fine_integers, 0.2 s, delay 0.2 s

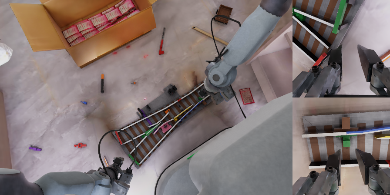R 228 -183 73, 1 0 -100, -6 100 0, 24. L 177 314 104, 12 -27 -96, -52 80 -29, 23. Camera 151 199 1089, 21 -14 -97, -55 -84 0
22820,-18309,7280,-997,31341,39,2360,17655,31401,10406,-8545,29408,-4560,2260

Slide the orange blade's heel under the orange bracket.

22814,-18315,7285,-989,31352,19,2440,16350,36689,9130,-4180,29596,-2935,2156
